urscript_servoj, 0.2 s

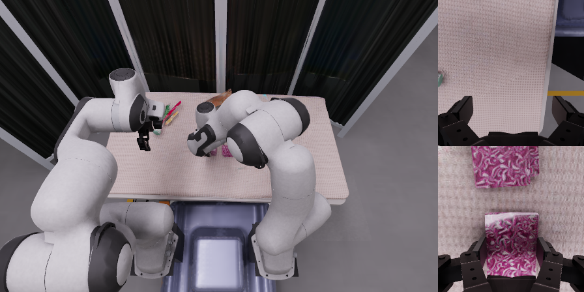R joints 32 22 1 -134 0 155 82, 422 36 23, -3 -1 -100, -100 6 3, 52. L joints 1 -40 -1 -154 1 112 44, 319 256 288, -5 2 -100, -100 -3 5, 85. Camera -168 -29 1101, 49 1 -87, 1 -100 -1
servoj([0.5644, 0.3879, 0.0227, -2.3358, 0.0026, 2.6976, 1.4278]) # right
rq_move(98) # right
servoj([0.0191, -0.7007, -0.0167, -2.6941, 0.0098, 1.9488, 0.7688]) # left
rq_move(0) # left

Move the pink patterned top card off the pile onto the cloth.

servoj([0.5725, 0.4085, 0.0154, -2.3059, -0.0105, 2.7145, 1.4318]) # right
rq_move(136) # right
